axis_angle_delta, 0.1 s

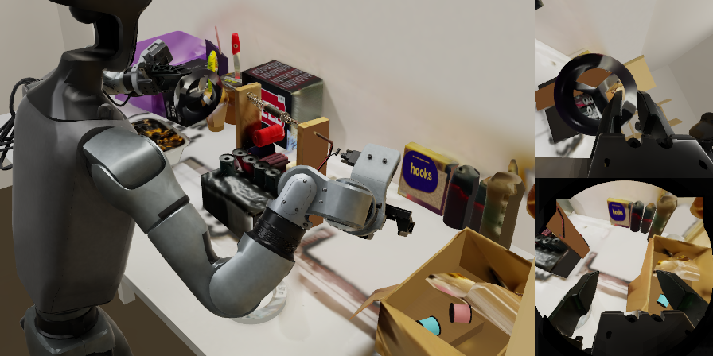R 310 -262 193, 72 36 -60, 42 -91 -4, 82. L 284 239 239, 60 -78 16, -40 -13 91, 18. Camera -225 -757 708, 48 69 -53, 82 -57 0

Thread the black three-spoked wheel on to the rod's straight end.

right rotation: -0.66 -0.40 -0.63 0.1
left position: 0.7 0.3 0.8; rotation: -0.62 -0.64 0.46 2.0; gripper: 0.0
